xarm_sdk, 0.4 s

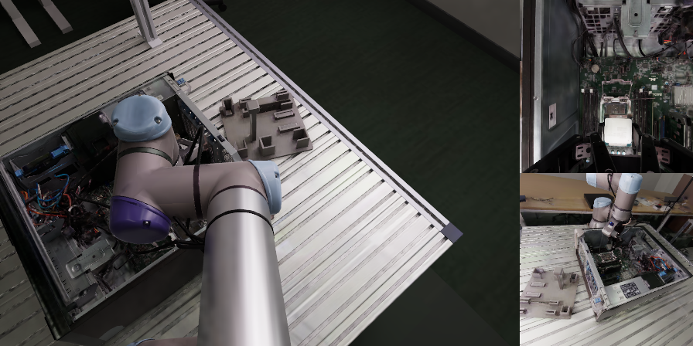R 333 -57 121, 0 1 -100, 100 0 0, 42. Camera -10 5 824, 38 -31 -87, -62 -79 1
arm.set_servo_cartesian([333.1, -57.3, 121.3, -180.0, -0.4, 89.8])
arm.set_gripper_position(436)

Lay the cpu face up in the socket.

arm.set_servo_cartesian([332.1, -56.9, 93.4, -180.0, -0.3, 89.9])
arm.set_gripper_position(312)
